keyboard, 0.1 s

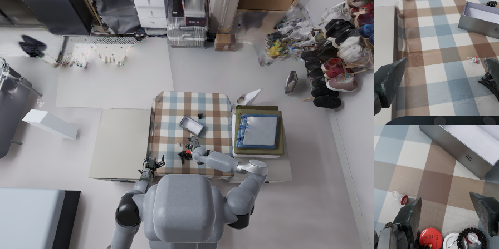R 47 1424 375, -17 84 51, 96 1 30, 61. L -192 1298 253, 17 55 82, 98 -1 -19, 88. Camera 1528, 1 94 34, 100 -1 0

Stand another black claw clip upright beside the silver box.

R> a2 s9
